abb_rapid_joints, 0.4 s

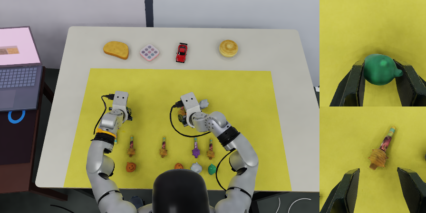R joints -74 -40 46 18 97 60 -37, 386 -66 59, 53 23 -81, 38 -93 -2, 46. L joints -69 39 -40 43 -61 53 3, 429 172 18, 59 -12 -80, -18 -98 1, 29. Camera -10 42 972, 43 -1 -90, -2 -100 0
T_ROB_R: MoveAbsJ [-73.7,-39.9,46.5,18.4,97.4,59.9,-36.7], vmax, fine, tool0;
T_ROB_R: g_MoveTo 45.5;
T_ROB_L: MoveAbsJ [-69.0,39.5,-39.6,43.0,-61.2,53.1,2.7], vmax, fine, tool0;
T_ROB_L: g_MoveTo 29.1;

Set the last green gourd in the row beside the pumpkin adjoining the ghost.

T_ROB_R: MoveAbsJ [-73.4,-38.6,45.9,18.6,96.2,58.5,-38.1], vmax, fine, tool0;
T_ROB_R: g_MoveTo 46.2;
T_ROB_L: MoveAbsJ [-68.9,39.5,-39.5,42.9,-61.2,53.1,2.9], vmax, fine, tool0;
T_ROB_L: g_MoveTo 0.0;
